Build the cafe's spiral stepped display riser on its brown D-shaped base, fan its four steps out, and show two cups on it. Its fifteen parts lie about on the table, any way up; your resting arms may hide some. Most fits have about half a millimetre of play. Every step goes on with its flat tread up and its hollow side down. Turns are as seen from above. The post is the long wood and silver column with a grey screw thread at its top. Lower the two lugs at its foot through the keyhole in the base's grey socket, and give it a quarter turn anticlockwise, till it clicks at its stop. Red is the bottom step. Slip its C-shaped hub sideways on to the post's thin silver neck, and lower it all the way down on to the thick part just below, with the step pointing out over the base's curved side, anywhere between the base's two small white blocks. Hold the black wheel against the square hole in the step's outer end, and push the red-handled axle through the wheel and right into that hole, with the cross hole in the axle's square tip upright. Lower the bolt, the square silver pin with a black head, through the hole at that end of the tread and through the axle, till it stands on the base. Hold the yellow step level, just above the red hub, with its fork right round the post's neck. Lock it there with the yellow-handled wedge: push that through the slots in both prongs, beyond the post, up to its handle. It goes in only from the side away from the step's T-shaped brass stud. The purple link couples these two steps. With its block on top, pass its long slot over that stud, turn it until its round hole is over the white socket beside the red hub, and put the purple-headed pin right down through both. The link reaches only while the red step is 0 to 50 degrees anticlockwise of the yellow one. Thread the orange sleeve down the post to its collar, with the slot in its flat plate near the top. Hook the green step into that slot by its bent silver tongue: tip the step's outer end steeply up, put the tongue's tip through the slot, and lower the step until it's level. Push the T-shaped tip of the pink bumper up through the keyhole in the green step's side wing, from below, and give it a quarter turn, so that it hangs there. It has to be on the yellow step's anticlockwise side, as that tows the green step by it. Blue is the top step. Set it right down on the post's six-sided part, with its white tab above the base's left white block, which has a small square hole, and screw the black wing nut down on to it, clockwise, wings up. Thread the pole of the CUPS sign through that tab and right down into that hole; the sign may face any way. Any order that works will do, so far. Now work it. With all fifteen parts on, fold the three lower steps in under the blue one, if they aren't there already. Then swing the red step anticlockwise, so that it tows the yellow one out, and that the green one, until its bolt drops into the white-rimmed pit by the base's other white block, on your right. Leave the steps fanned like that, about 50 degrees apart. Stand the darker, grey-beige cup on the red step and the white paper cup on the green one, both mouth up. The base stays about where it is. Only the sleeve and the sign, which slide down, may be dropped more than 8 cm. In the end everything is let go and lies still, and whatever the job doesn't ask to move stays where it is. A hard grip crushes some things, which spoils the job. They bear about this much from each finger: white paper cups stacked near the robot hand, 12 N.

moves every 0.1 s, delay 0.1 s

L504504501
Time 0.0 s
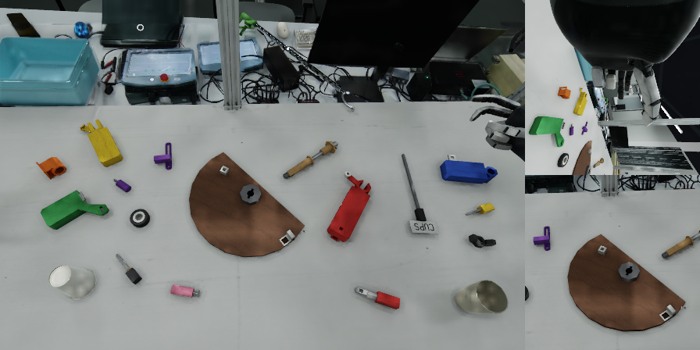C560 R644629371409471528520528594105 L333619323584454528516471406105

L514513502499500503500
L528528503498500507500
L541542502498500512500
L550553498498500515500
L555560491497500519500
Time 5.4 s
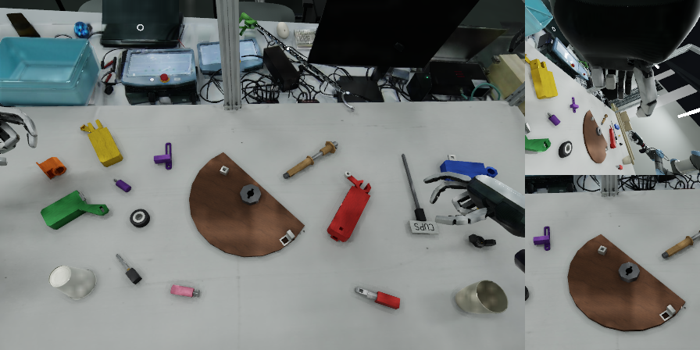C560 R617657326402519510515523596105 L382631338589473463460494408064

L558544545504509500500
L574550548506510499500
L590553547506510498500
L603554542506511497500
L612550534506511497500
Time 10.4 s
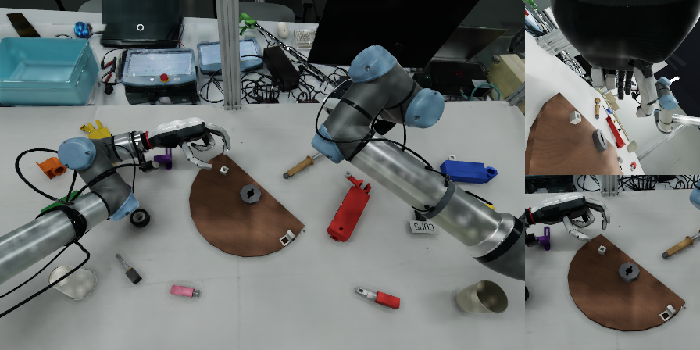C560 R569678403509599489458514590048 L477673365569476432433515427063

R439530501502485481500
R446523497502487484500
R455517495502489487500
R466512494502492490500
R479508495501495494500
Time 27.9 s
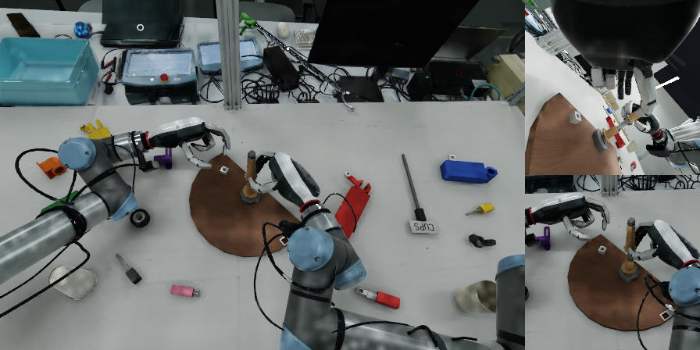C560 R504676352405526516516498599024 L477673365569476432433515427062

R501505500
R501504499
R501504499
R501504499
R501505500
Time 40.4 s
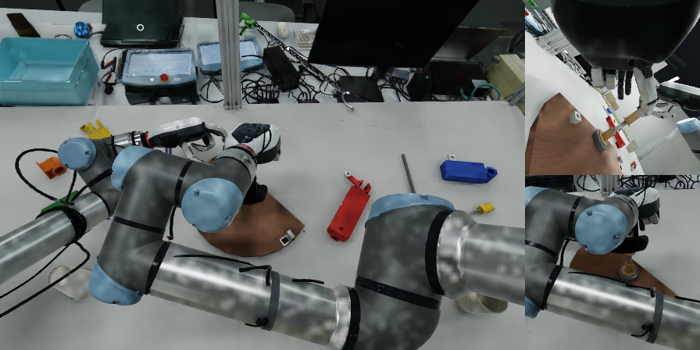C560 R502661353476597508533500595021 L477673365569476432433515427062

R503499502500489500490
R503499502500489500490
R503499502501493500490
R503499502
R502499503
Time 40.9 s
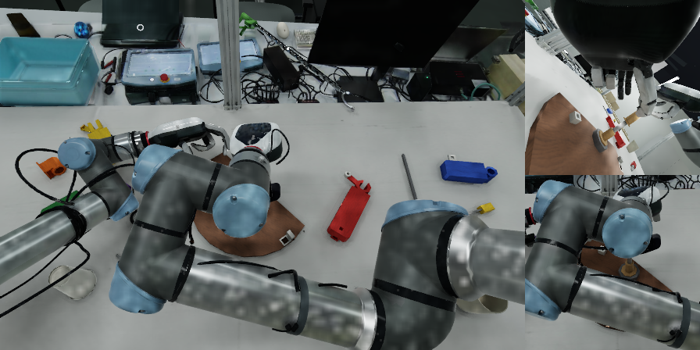C560 R503661352475597504518500598021 L477673365569476432433515427061

R502499503
R502499502
R502499502
R502499502
R502499502
R502500502500496500490
R502501501500492500490
R501502501500488500490
R500502500500488500490
R500502500500487500490
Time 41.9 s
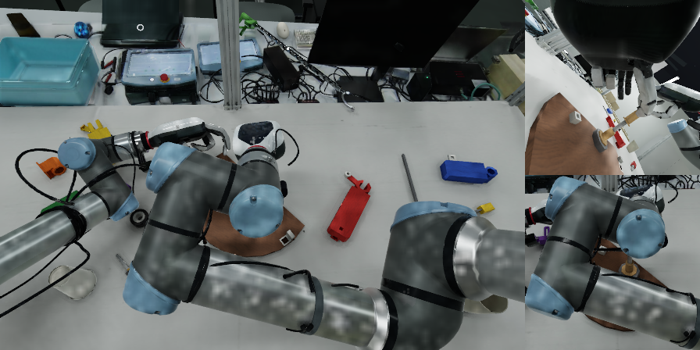C560 R503661353474597503508500600021 L477673365569476432433515427061

R500500500500500500490
R500500500500500500490
R500499499
hold
R498499498
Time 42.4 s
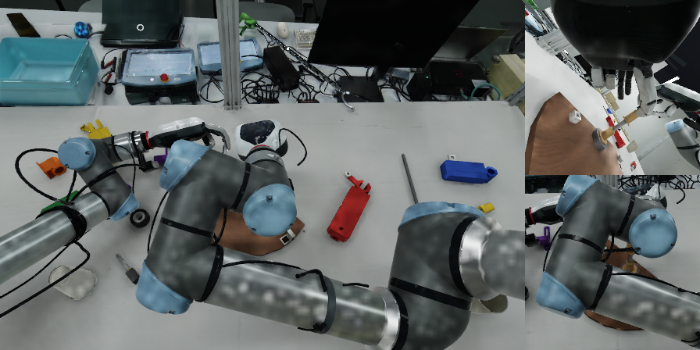C560 R504661353474597501503499600021 L477673365569476432433515427061

R497499500
R497499500
R498500500500495500490
R498500500500491500490
R498501500500487501490
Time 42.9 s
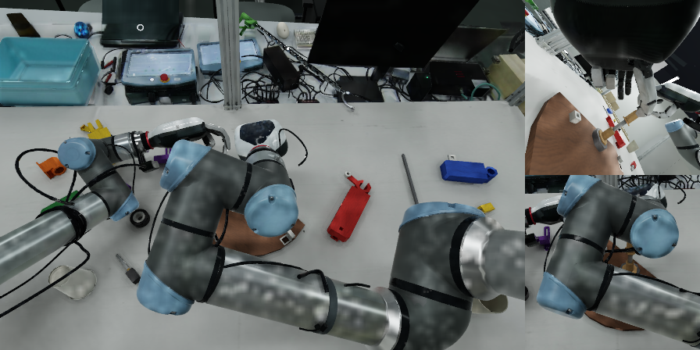C560 R503661353475597501500499600021 L477673365569476432433515427061

R499501500500487501490
R500501500500487500490
R500501500500487500490
R500501500500487500490
R500500500500500500490
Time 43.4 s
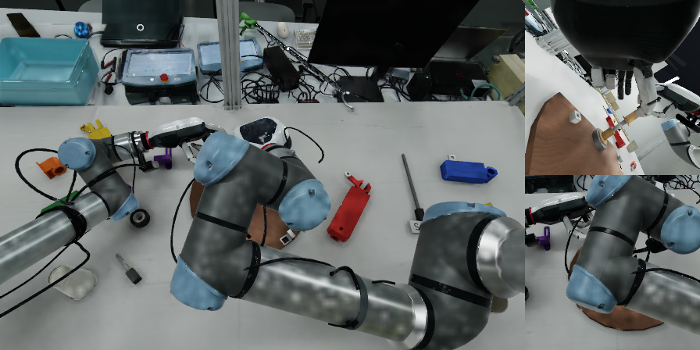C560 R503661354475597496480499598021 L477673365569476432433515427061

R500500500500500500490
R500499499
R500499499500496500490
R500500499500495500490
R499501499500491500490
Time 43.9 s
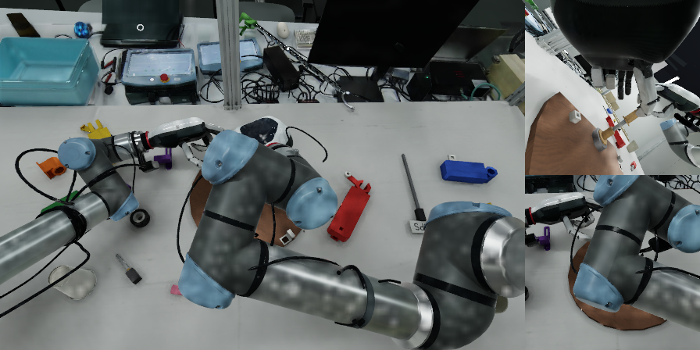C560 R503661354475597495478499598021 L477673365569476432433515427061

R499501499500487500490
R499502500500487500490
R500502500500487500490
R500502499500487500490
R500500500500500500490
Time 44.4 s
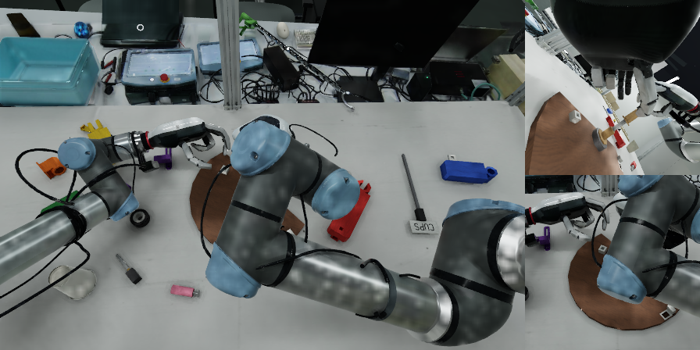C560 R503661354476597491461499592021 L477673365569476432433515427061

R500500500500500500490
R500499500
R500499499500496500490
hold
R499499499500500500514
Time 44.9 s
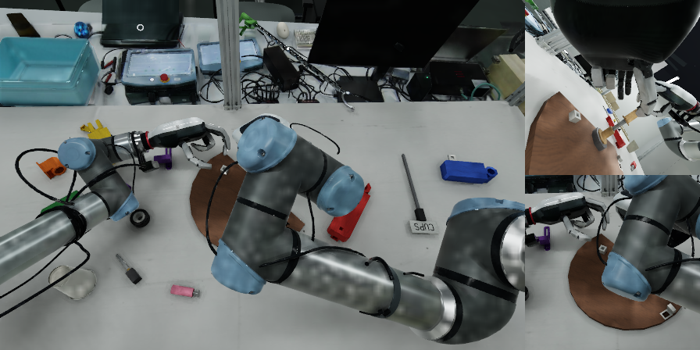C560 R503661354476597491460499592021 L477673365569476432433515427061

R499500499500500500509
R499499500500500500508
R498500499
hold
hold
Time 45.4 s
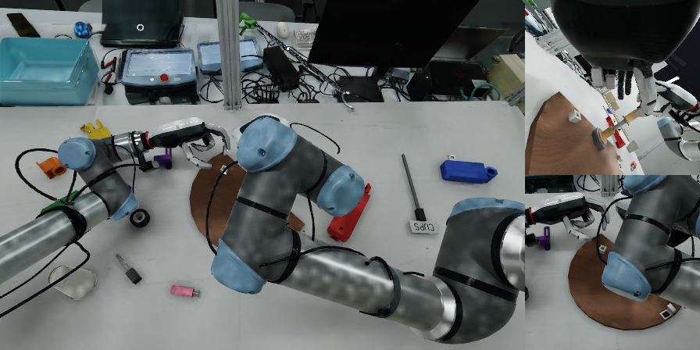C560 R503661354476597491460499592022 L477673365569476432433515427061

R500498500500500500518
R501495500500500500518
R504486501500500500511
R506478502500500500505
R507473503
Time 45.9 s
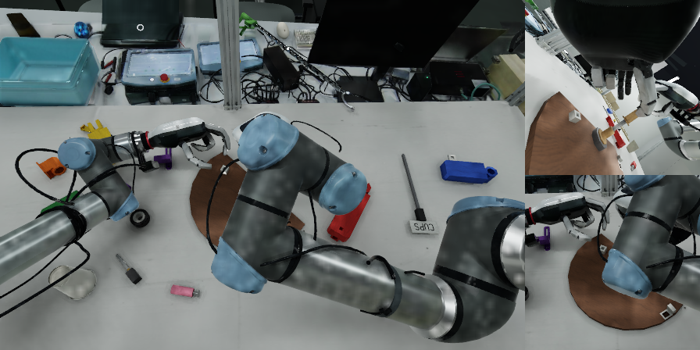C560 R504658354476597491460499592033 L477673365569476432433515427061

R507473503
R508473503
R508473503
R505483502
R503492501
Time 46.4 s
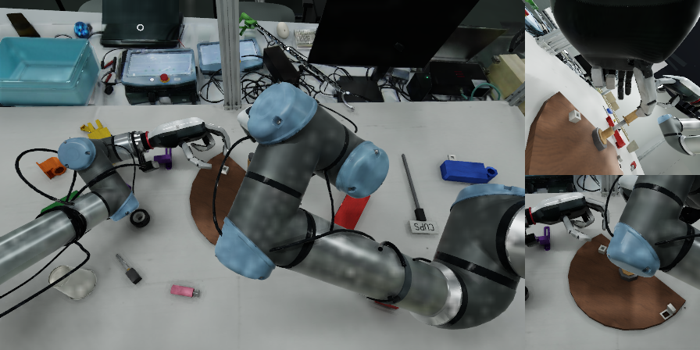C560 R507646355476597491460499592033 L477673365569476432433515427061

hold
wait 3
R498506500502501495507
R495511499504502490507
R494512498504502489506
R493511497503501490505
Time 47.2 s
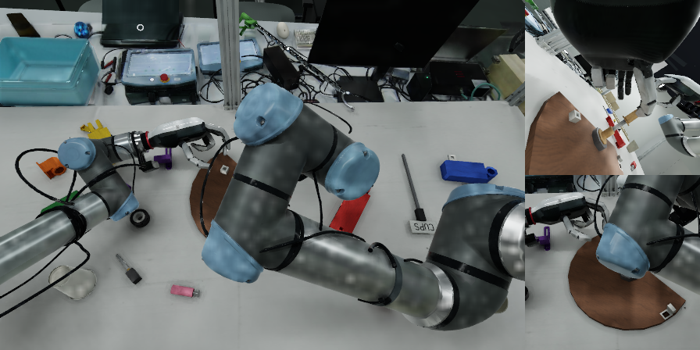C560 R506647355483598494461499592036 L477673365569476432433515427061

R494512497503501490500
R493513497503502490500
R496509497502502493500
R497508498501501496500
R498509498
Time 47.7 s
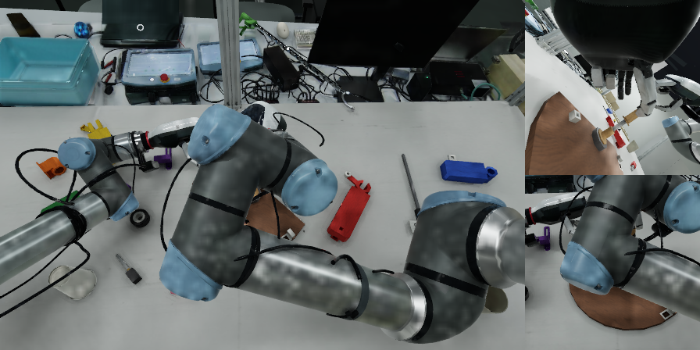C560 R504651355496600498463500593036 L477673365569476432433515427061

R498510499501500498500
R498509499
R499510499
R498509499500500499500
R499509499500500498500
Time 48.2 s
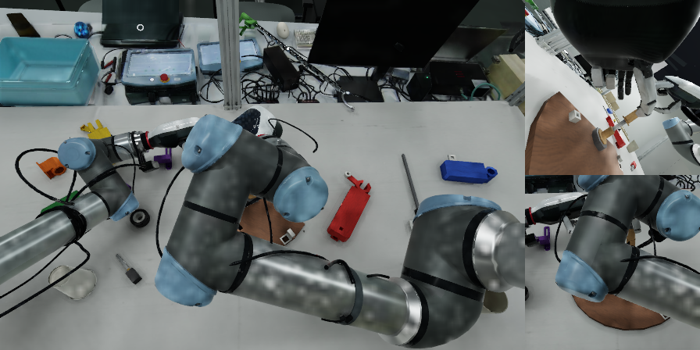C560 R503654355498600500463500593036 L477673365569476432433515427061

R500507498
R499505498
R499505499
R499506499
R501507499
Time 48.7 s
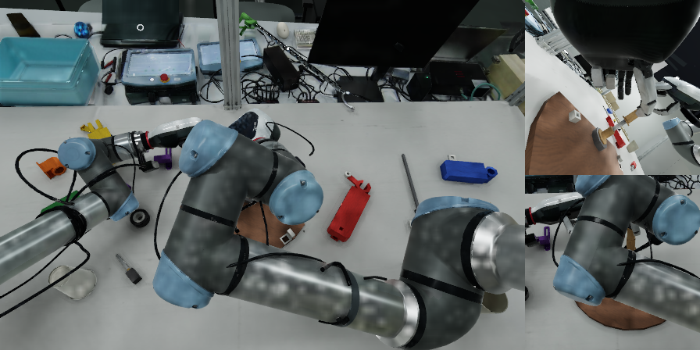C560 R503656355500600500463500593036 L477673365569476432433515427061

R501507499
R501506499
R501506499
R501506498
R501506499
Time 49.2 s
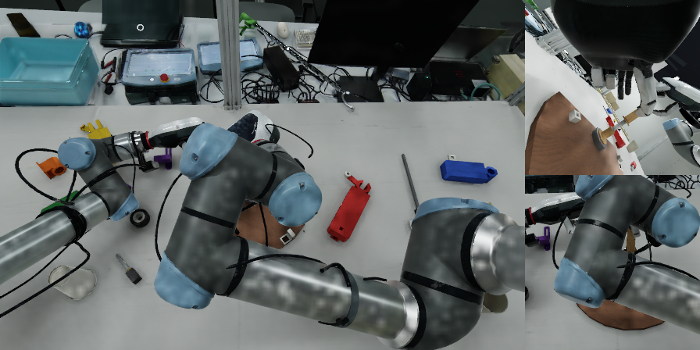C560 R503658355500600500463500593037 L477673365569476432433515427061

R501506499
R501506499
R501506499
R501506499
R501505499
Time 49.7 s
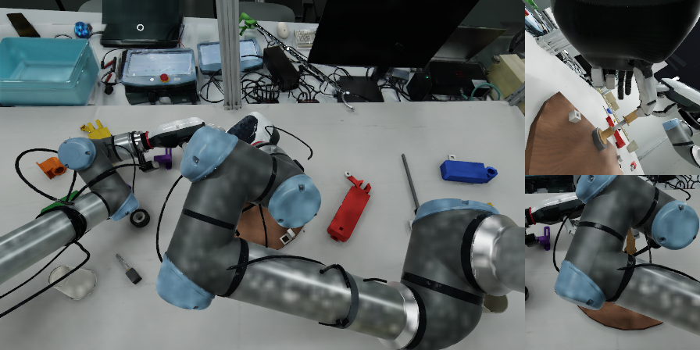C560 R503659355500600500463500593037 L477673365569476432433515427061

R501506499
R501505498
R501504499
R501503498
R501502499
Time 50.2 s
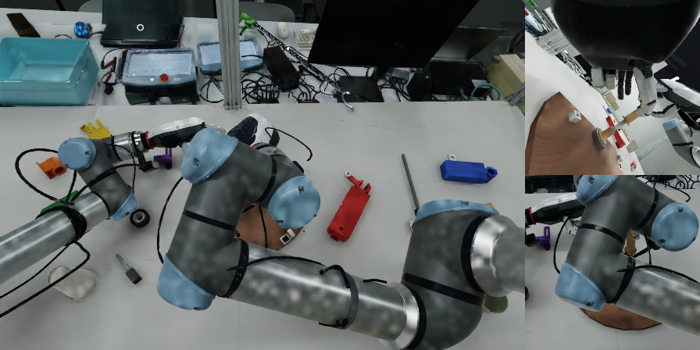C560 R503660355500600500463500593037 L477673365569476432433515427061

R501502499
hold
hold
hold
R500501500500500500460
R500500500500500500460
R500500500500500500485
R500500500500500500485
R500500500500500500485
hold
hold
hold
hold
R500501500
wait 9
R500501499500498500490
R500501498500495500490
R500501498500495500490
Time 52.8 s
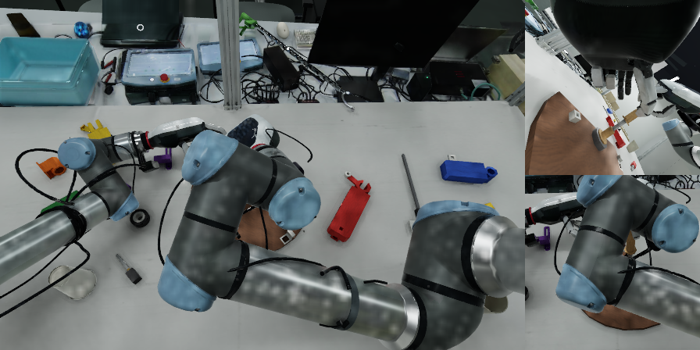C560 R503661354500600500462500593021 L477673365569476432433515427061

R500501499500494500490
R500501499500493500490
R500501500500491500490
R500501500499491500490
R500501500499491500490
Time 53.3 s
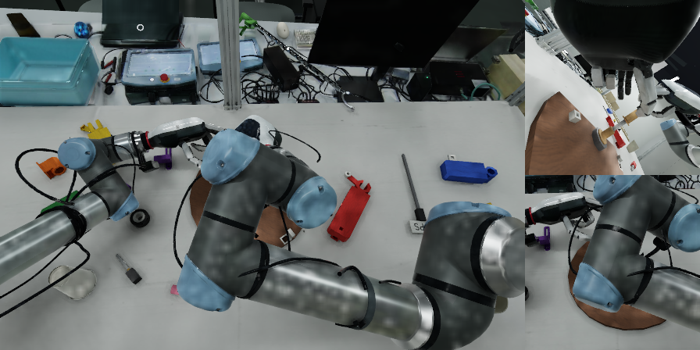C560 R503661354500600500453499588021 L477673365569476432433515427061

R500501499500491500490
R500501499500495500490
hold
hold
hold
